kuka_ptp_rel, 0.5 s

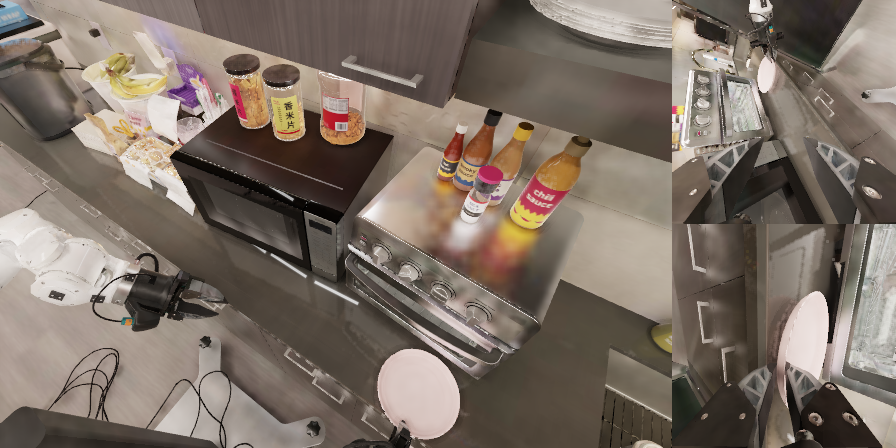R joints -121 -34 126 -90 -31 -22 37, 424 -561 25, 79 1 -62, 62 3 79, 7. L joints 17 -56 -25 -127 8 40 -58, 368 -120 215, 42 -67 -61, -48 41 -78, 49. Camera 288 -481 847, 51 34 -79, 55 -84 -1

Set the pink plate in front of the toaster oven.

R: PTP_REL {A1 1.36, A2 0.72, A3 -2.29, A4 2.66, A5 -0.56, A6 -0.81, A7 -1.98}
R: GRIP(0.0)
L: GRIP(50.2)
